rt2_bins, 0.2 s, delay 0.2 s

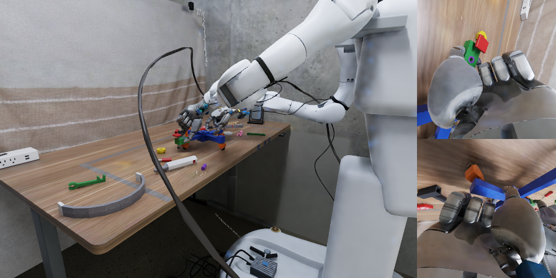R 548 -40 53, 9 43 -90, -98 21 0, 24, tips -48 -146 233, -46 -178 233, -20 -142 134, 1 -143 131, 21 -149 123. L 595 145 52, 19 70 -68, 97 -26 1, 31, tips -66 145 219, -66 188 220, -32 149 122, -11 151 120, 9 157 112. Camera -16 916 329, 50 -82 -27, -85 -52 0

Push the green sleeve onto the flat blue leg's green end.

0 128 128 128 128 128 128 255 128 128 128 128 128 128 128 128 128 128 128 128 128 128 128 128 129 128 128 128 128 255 128 128 128 128 128 128 128 128 128 128 128 128 128 128 128
